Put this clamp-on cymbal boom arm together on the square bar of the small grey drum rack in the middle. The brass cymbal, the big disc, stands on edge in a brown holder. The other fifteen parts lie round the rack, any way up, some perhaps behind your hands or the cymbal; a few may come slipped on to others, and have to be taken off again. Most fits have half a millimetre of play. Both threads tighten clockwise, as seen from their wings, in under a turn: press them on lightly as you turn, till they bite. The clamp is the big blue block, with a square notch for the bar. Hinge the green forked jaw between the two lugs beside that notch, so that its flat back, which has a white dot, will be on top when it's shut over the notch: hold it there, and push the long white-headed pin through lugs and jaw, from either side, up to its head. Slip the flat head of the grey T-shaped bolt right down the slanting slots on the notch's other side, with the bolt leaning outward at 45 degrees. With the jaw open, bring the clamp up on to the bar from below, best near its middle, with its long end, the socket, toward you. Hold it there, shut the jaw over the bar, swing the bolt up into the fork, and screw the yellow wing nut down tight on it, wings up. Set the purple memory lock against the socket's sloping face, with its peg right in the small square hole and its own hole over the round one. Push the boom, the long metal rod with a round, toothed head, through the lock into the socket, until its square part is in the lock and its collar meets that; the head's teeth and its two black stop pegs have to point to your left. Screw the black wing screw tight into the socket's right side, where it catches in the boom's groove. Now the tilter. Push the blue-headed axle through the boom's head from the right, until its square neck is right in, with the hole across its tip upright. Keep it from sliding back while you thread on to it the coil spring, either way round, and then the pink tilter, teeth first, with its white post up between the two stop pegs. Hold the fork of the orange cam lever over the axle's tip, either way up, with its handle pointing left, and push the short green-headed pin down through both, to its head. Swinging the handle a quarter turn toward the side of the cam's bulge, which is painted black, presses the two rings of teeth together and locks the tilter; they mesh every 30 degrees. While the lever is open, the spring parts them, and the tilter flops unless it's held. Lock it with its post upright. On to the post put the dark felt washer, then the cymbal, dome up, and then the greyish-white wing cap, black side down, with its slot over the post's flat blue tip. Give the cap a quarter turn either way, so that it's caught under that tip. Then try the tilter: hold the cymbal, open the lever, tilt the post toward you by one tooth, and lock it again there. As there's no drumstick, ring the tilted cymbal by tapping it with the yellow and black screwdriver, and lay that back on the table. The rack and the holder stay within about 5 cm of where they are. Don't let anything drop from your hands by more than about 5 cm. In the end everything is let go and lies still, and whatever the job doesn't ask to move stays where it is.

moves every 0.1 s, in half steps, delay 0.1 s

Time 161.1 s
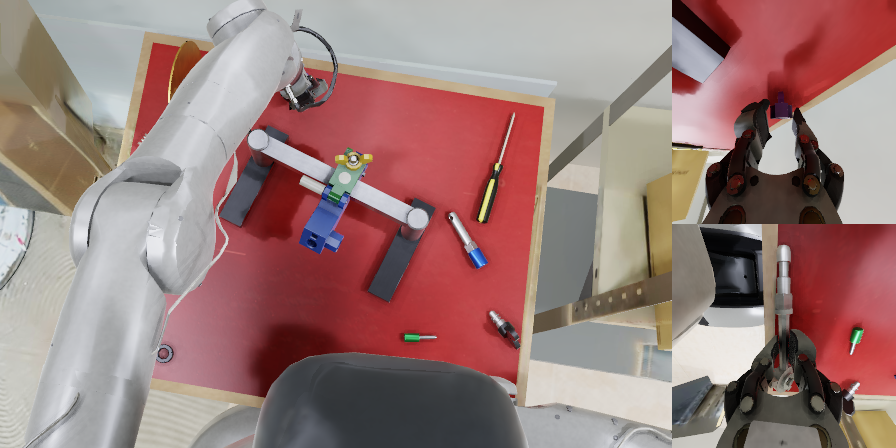C580 R527810234475597501508501600013e618738214 L490810353520597516452496588028e456703279

R498456502499508504490 L500420498502494498490
R500476502497516505490 L498420490502492498490
R504486499493520506490 L500422482500494498490
R502490498495514503490e511484502 L500446490
